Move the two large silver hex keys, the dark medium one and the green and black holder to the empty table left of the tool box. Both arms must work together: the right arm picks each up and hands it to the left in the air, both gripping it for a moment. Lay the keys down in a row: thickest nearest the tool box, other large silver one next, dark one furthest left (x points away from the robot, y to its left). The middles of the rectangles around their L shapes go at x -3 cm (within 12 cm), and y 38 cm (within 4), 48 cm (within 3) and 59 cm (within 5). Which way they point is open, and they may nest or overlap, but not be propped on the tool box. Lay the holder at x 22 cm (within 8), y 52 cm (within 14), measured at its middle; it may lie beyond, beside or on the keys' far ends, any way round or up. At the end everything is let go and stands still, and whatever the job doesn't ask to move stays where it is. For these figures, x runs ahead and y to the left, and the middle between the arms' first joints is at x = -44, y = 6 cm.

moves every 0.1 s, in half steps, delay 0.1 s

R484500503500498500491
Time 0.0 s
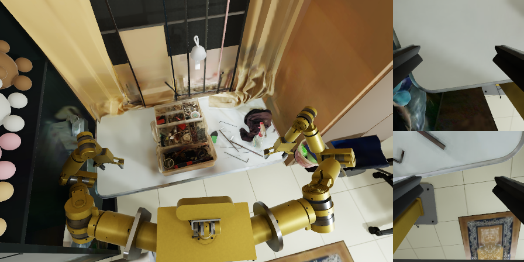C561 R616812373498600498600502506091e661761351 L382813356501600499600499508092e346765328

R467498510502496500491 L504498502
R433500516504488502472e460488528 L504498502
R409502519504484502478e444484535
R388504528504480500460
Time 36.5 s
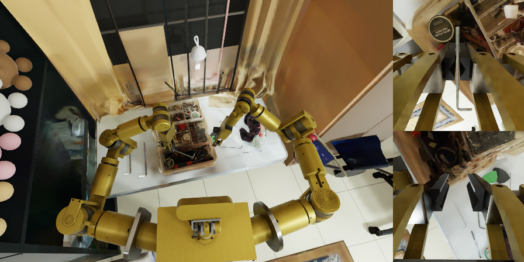C561 R529793391474596507522499597026e611731370 L465787375504600497542501591004e405720357

R548590607506514526500 L369504516498532500497
R532596602505514524500 L371514517500530500497
R511588583503512520500 L373526517500530500497
R498580566503512518500 L375534517498530500497
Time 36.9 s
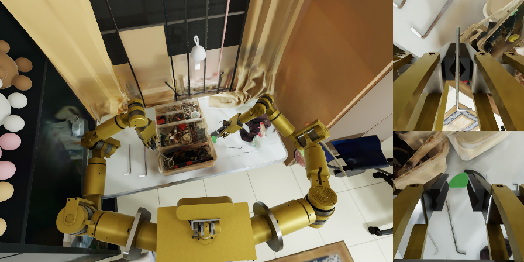C561 R535809414456588515530499595026e631747367 L438788378503600496565502576004e383725356

R494560542503508514500e507554480 L375542515498530500497
R493542520500504508500e499540486 L377548513498528500497
R494524508 L377554511498526502497e422550465
R498508500 L381558511498528502497e428548462
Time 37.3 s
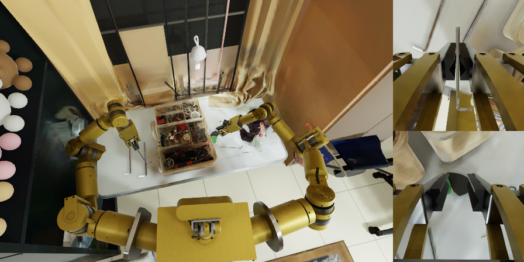C561 R534820422449584519535500594026e633756363 L412797382501600495582502557004e364733351

L385560507498528500497
L381558509498526502497
L377558509498528502497
L379556509498528502497
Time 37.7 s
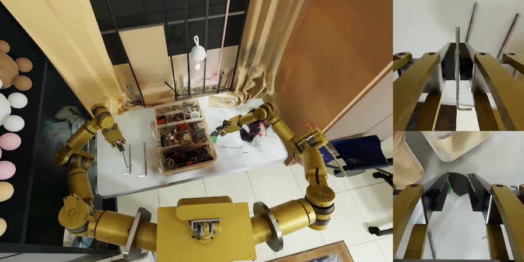C561 R533820422449584519535501594026e633757363 L388809385500600494594502535004e351740342

L393556506498522502497
L410554505500518502497
L442554501500510502497
L472554496498504500497
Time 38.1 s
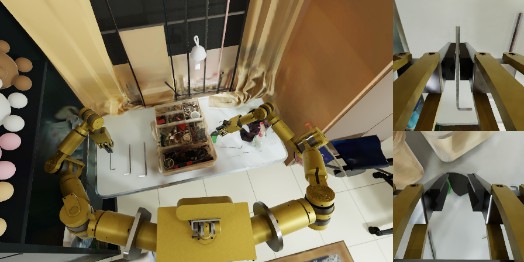C561 R533820422449584519535501594026e633757363 L368820387497600495598503518004e342743335

L488542495
L496528496
L500516498
L500510498
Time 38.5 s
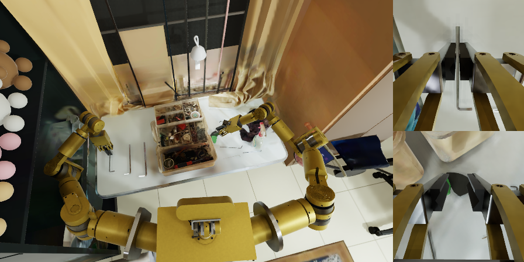C561 R533820422449584519535501594026e633757363 L365828387498600494599503516004e341746333

L500504498
hold
hold
hold
R490508507500500500473 L500502500500500500524
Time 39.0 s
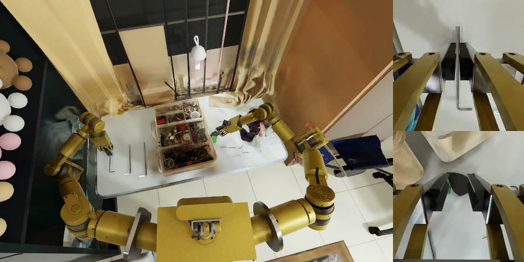C561 R533820422449584519535501594026e633757363 L365829387498600494599503516004e341746332

R477514513500500500473 L500502500500500500524
R467518512500500500485 L500500500500500500518
R463522514
R465524512
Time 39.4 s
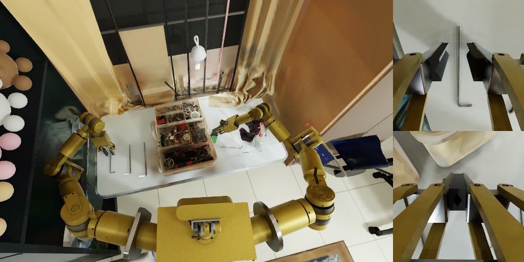C561 R529824425449584519535500594000e628757363 L365829387498600494599503516026e341746332

R471524510
R476520507 L500484502
R480520503 L500468502
R486518501 L526450502500492500500
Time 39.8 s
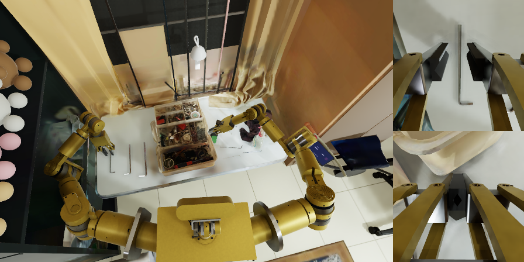C561 R523829428449584519535500594000e621759363 L365827386497600493599504516026e341746333

R492516500 L550436499500486500500
R496512498 L586432497500482498500
R498508494500496498500 L611436492498474498500
R507504484498490494500 L623436491498474496500
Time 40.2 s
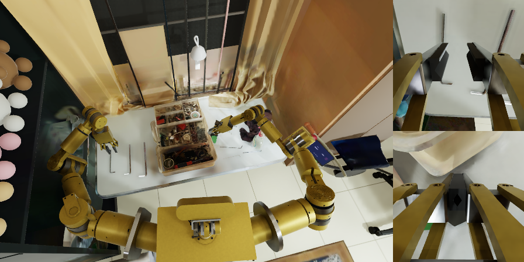C561 R522831429449584520535500594000e619759363 L377815384498600491595504531026e346742339

R509500478496486492500 L627436489500474496500
R518498473497478488500 L625436489500472496500
R524498469497474486500 L623434489498472498500
R530496474497474486500 L625436487498474498514
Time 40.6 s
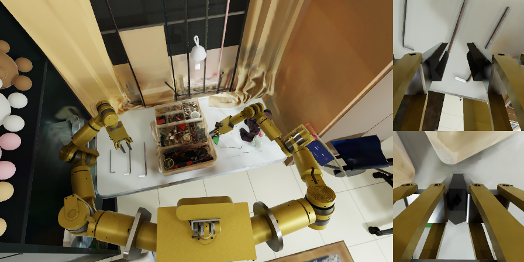C561 R526832423453588511522499598000e617756365 L403802381503599490585503553026e359737348

R535496478499472484500 L629440487500474496514
R529494488499478486500 L631452488500472496521e590476529
R522496493499484490500 L635458488500472496514e597478526
R508482498500494496500 L639468484498474496521
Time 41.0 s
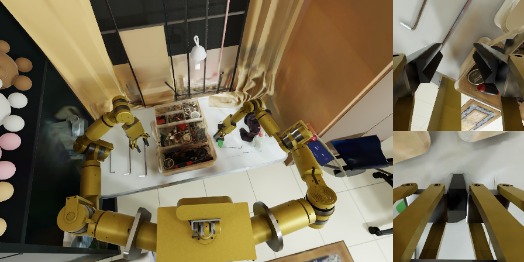C561 R532832418462592501503500600000e613750367 L430790379507599490570502572047e377730355

R500470500 L637474486498472498514
R504468498500506500500 L639478484500472498512
R508470496500514498500 L637482484500472496505
R516480493500528494500 L635484484500474496500
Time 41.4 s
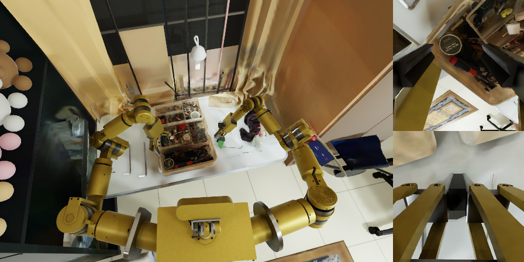C561 R533827417464593501505501600000e614748367 L459785376512599491551502586066e397725357

R521488489500538492500 L635486484500474498500
R529492484501546490514 L619488485500478498500
R533490480499554490511 L603490486500480498500
R533490480496556492540 L573492490500486498500
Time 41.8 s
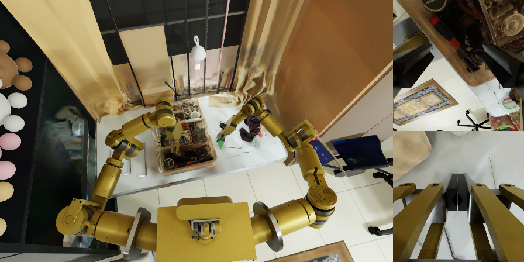C561 R538823414471595511539501592005e619748367 L485783374516599494532501595067e415719355

R531490480496554494540e500510498 L547494491500492500500
R525494479496554494540e488512497 L522498495
R519498477494554494526 L506498498
R513500481496544496514
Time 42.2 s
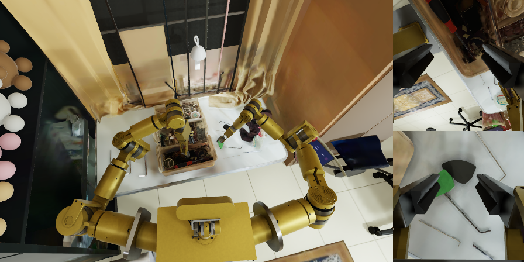C561 R546822410484597518575500566056e620750367 L493782373516598494526501596067e423717353

R505500482496536498505
R503500488496524498500
R498500492498514498500 Le492486502
R498500496500508500500 Le492486502
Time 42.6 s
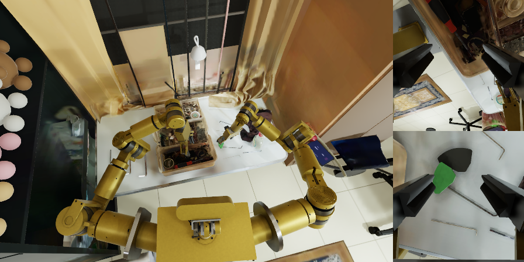C561 R547822407491598518589499546065e616750367 L494782372517598494527501596067e423716352

L496500506
hold
hold
hold
R498500498498506502486
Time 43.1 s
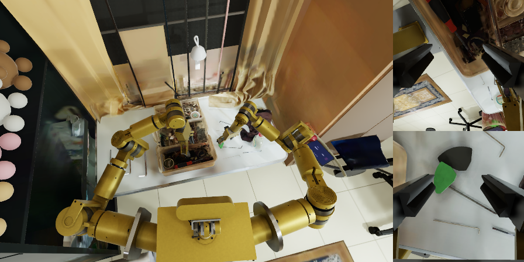C561 R547822407491598519590499544065e615750367 L494782373516598494526501597067e423715352

R496498496496512502486
R492498494496522504491
R488498491496532508500
R487498489493538510500
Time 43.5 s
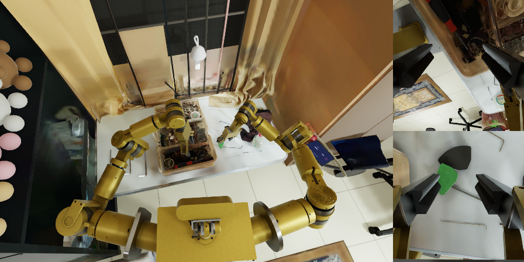C561 R546822406491598517595503531051e614751366 L494782373516598494526501597067e423715352

R485498487493544512500
R485504489495538510500
R488508491496528508500
R490522495498518506500
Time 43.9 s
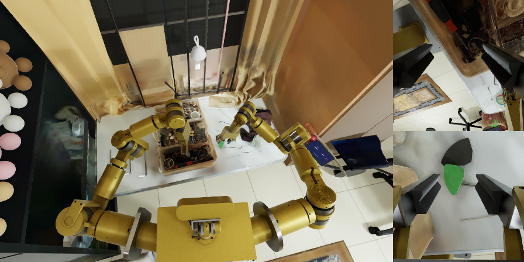C561 R544822404489598516599511501051e612754365 L494782373516598494526501597067e423715352

R492536502500510502500
R494536500
R496530500
R498522502
